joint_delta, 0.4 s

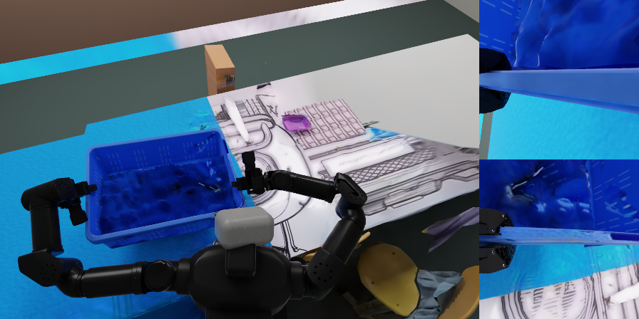R joints -90 -37 89 -113 -141 21 -59, 471 31 297, 44 35 -83, 32 -92 -22, 5. L joints 71 82 92 -78 -82 -72 -7, 402 668 325, 52 8 -85, -33 94 -12, 5. Camera -194 6 1452, 57 1 -82, 3 -100 1

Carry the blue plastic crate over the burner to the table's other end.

R493470494512493521518495 L497516492486564517445495
